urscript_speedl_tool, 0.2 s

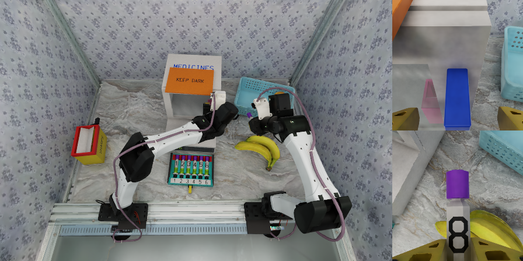R 237 735 457, -21 82 53, 93 0 36, 15. L 85 750 562, 7 42 91, 100 -2 -7, 55. Camera 978, 0 86 50, 100 0 0

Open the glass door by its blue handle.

speedl(in_tool([0.000, 0.000, 0.000, 0.00, 0.00, 0.00]), a=5) # right
rq_move(255) # right
speedl(in_tool([0.007, 0.003, -0.001, -0.02, 0.02, -0.01]), a=5) # left
rq_move(213) # left
